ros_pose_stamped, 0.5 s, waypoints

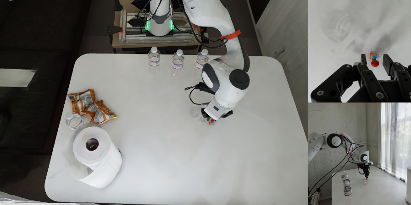R 643 239 47, -1 0 -100, 1 100 0, 35. Camera 1000 -37 924, -45 0 -89, 1 100 0
pose: {position: {x: 0.6429, y: 0.2393, z: 0.0475}, orientation: {x: -0.003, y: -1.000, z: 0.002, w: 0.006}}
gripper: {position: 0.0351}

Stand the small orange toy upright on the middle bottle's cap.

pose: {position: {x: 0.6499, y: 0.2426, z: 0.0394}, orientation: {x: -0.003, y: -1.000, z: 0.002, w: -0.001}}
gripper: {position: 0.0000}
